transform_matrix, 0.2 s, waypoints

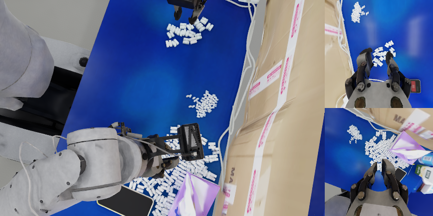R 457 -107 162, 47 21 -86, 42 -91 1, 12. L 402 274 116, 12 -57 -81, -98 7 -19, 36. Camera 446 -127 790, -5 19 -98, 96 27 0
right matrix: 0.777 0.421 0.467 0.457 0.364 -0.907 0.212 -0.107 0.513 0.006 -0.859 0.162; gripper: 0.012
left matrix: -0.163 -0.979 0.120 0.402 -0.820 0.067 -0.568 0.274 0.548 -0.191 -0.814 0.116; gripper: 0.036

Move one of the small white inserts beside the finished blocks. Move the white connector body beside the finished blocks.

right matrix: 0.811 0.454 0.368 0.460 0.416 -0.891 0.183 -0.053 0.411 0.005 -0.912 0.126; gripper: 0.011
left matrix: -0.449 -0.889 -0.091 0.387 -0.776 0.438 -0.454 0.266 0.444 -0.134 -0.886 0.090; gripper: 0.035
